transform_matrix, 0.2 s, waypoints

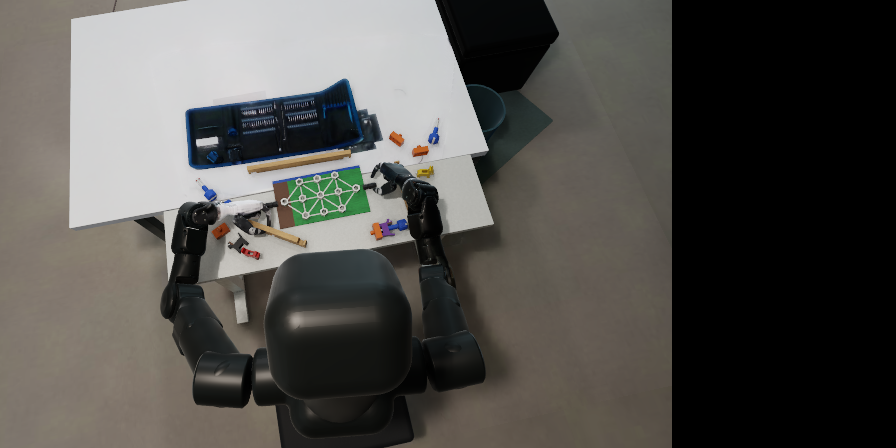R 513 -149 32, 0 68 -74, 100 3 4, 36, tips -33 85 168, -36 142 179, -33 94 115, -52 95 113, -70 99 108. L 395 180 30, -56 -56 -61, 78 -59 -18, 15, tips 4 93 163, 5 134 174, 14 99 112, 32 102 111, 50 107 111. Camera 25 -5 1151, 31 -2 -95, -8 -100 -1
right matrix: -0.047 0.999 0.005 0.513 0.735 0.031 0.678 -0.149 0.677 0.035 -0.735 0.032; gripper: 0.036; thumb: -0.033 0.085 0.168; index: -0.036 0.142 0.179; middle: -0.033 0.094 0.115; ring: -0.052 0.095 0.113; little: -0.070 0.099 0.108
left matrix: 0.262 0.785 -0.562 0.395 0.584 -0.593 -0.555 0.180 -0.768 -0.182 -0.613 0.030; gripper: 0.015; thumb: 0.004 0.093 0.163; index: 0.005 0.134 0.174; middle: 0.014 0.099 0.112; ring: 0.032 0.102 0.111; little: 0.050 0.107 0.111

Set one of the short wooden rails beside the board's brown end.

right matrix: -0.046 0.999 0.005 0.513 0.734 0.031 0.679 -0.149 0.678 0.034 -0.734 0.032; gripper: 0.041; thumb: -0.033 0.086 0.168
left matrix: 0.266 0.794 -0.546 0.397 0.593 -0.582 -0.557 0.181 -0.760 -0.176 -0.626 0.033; gripper: 0.000
